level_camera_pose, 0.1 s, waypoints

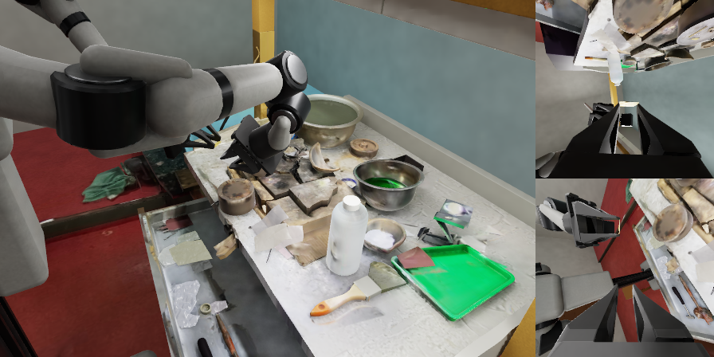R -74 415 663, -69 61 40, 63 77 -9, 22. L -122 438 779, 87 38 -32, 39 -12 92, 26. Camera 839, 0 57 82, 100 0 0
R481604416431561540563577491022 L470610445587538468539488592026

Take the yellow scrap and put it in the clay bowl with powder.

R481603418431560541562578489022 L470608441587536465542487590024
